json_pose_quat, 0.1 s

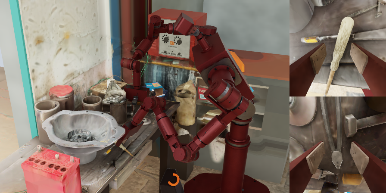R 422 -129 33, -1 0 -100, 95 -31 -1, 45. L 485 229 34, 51 -6 -86, -45 -87 -20, 42. Camera 295 1782 1090, 4 -89 -45, -100 -4 0
{"right": {"position": [0.422, -0.129, 0.033], "rotation": [0.001, -0.810, -0.586, 0.003], "gripper": 0.045}, "left": {"position": [0.485, 0.229, 0.034], "rotation": [0.037, -0.931, 0.250, -0.264], "gripper": 0.042}}

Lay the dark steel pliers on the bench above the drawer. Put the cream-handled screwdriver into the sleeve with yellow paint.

{"right": {"position": [0.421, -0.129, 0.031], "rotation": [0.005, -0.810, -0.586, 0.004], "gripper": 0.043}, "left": {"position": [0.486, 0.228, 0.033], "rotation": [0.036, -0.931, 0.250, -0.264], "gripper": 0.043}}
